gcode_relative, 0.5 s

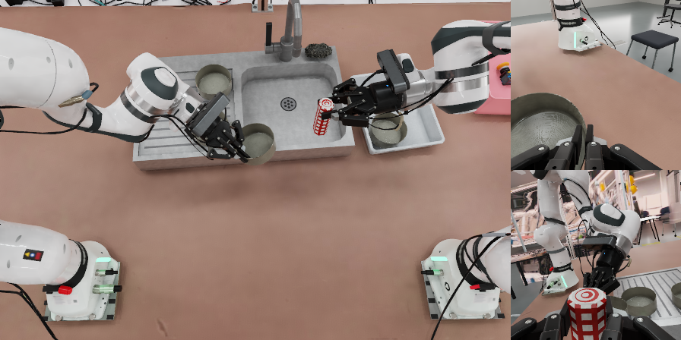R 339 -128 316, -14 98 -13, 98 12 -18, 38. L 268 68 188, -49 -71 -50, -82 57 0, 9. Camera -99 33 1037, 36 1 -93, 0 -100 -1

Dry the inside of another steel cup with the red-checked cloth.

T1 G91 G1 X-0.1 Y72.2 Z4.2 A0.8 B-0.4 C0.6 S0.4
T2 G91 G1 X-0.2 Y0.2 Z0.0 A0.0 B0.0 C0.0 S0.0
